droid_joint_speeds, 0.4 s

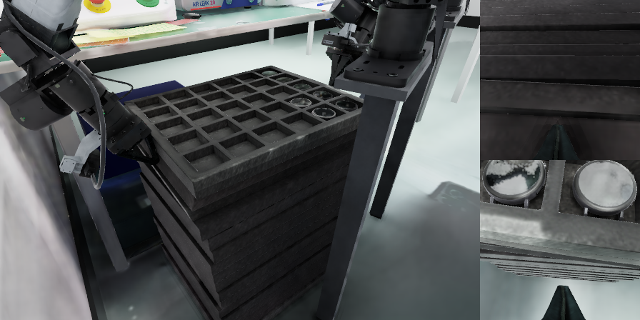R joints 31 145 15 73 -30 -38, 168 -29 -135, 15 68 -72, 98 -20 1, 0. L joints 36 162 113 -65 11 -33, 322 427 -163, -21 -39 -89, 94 -33 -8, 0. Camera -77 675 127, 51 -65 -56, -80 -60 -3

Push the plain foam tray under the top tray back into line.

[0.30, -1.25, 0.00, -1.47, 0.42, 0.25, 0.40, 0.01, -0.58, -0.36, -0.03, -0.07, 0.03, 0.59]
